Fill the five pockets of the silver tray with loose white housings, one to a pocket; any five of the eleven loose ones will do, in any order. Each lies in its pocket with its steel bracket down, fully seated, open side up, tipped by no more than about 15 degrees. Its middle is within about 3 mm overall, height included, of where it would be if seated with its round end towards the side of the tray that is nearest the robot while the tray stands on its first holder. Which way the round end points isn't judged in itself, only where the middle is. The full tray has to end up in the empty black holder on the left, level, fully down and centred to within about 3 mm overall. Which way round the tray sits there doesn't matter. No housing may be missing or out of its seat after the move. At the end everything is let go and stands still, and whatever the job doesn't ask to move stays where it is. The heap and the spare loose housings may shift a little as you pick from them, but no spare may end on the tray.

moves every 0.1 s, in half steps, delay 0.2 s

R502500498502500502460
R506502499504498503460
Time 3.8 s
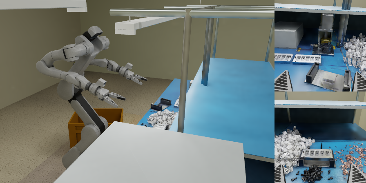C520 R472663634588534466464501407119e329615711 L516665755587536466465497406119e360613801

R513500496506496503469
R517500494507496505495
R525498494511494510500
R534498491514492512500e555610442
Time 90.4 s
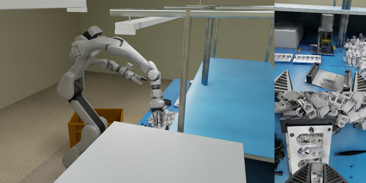C520 R535696609508593463590477462023e461573631 L516665755587536466465497406119e360613801

R495506503
R496506501
R496506501
R496506501
R498504502
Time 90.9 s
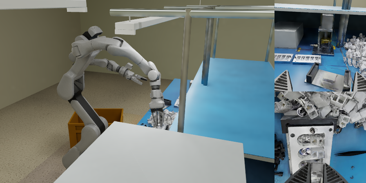C520 R535697610507593463590478462023e461573631 L516665755587536466465497406119e360613801

hold
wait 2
R497502504
R495504505
R497504504
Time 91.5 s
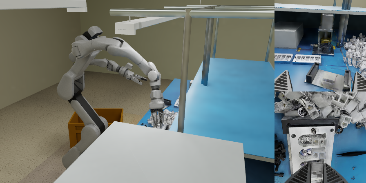C520 R534698610507593463590478462023e461573631 L516665755587536466465497406119e360613801

hold
hold
hold
R500500502500500500514
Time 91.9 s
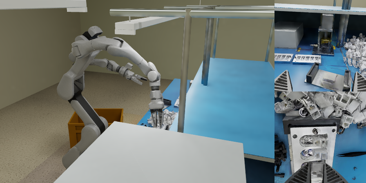C520 R534698610507593463590478462023e461574631 L516665755587536466465497406119e360613801

R500500502500500500509
R502500502500500500506
hold
hold
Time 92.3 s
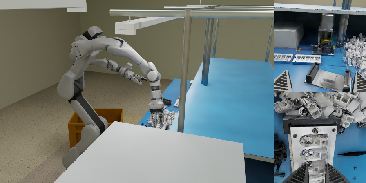C520 R534698610507593463590478462031e461574631 L516665755587536466465497406119e360613801

hold
R508482499500500498500
R512466498499500496500
R510464501501502496500
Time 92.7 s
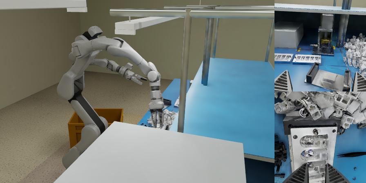C520 R534698610507593463590478462031e461573631 L516665755587536466465497406119e360613801

R503470505503504496500
R497480508505510495500
R497486510507516491500
R495488509512524488500
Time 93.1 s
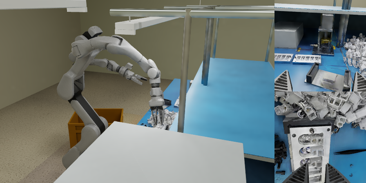C520 R534693612508593465588477458031e460570629 L516665755587536466465497406119e360613801

R494490511516528486500
R492492511518532487500
R492494511518532487500
R488498510518534487500
